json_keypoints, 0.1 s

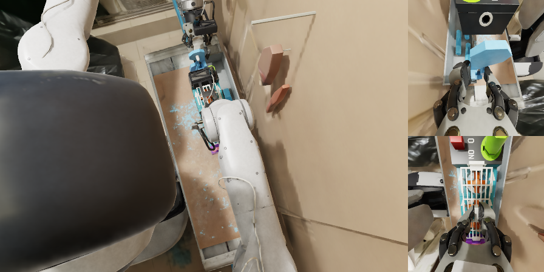R 306 168 193, 0 39 -92, 100 4 2, 9. L 315 369 120, -5 -86 -51, -100 2 6, 29. Camera 216 -62 1056, 5 18 -98, 97 -25 0
{"right": {"points": [305.5, 121.9, 304.2, 291.4, 167.6, 193.2, 320.3, 168.8, 193.8]}, "left": {"points": [320.3, 471.8, 181.4, 290.0, 369.5, 121.3, 339.1, 368.6, 118.1]}}

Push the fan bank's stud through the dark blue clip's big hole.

{"right": {"points": [306.4, 117.4, 304.4, 297.0, 163.2, 193.5, 317.0, 164.0, 193.9]}, "left": {"points": [320.1, 471.8, 181.3, 304.4, 369.1, 120.4, 324.4, 368.8, 119.0]}}
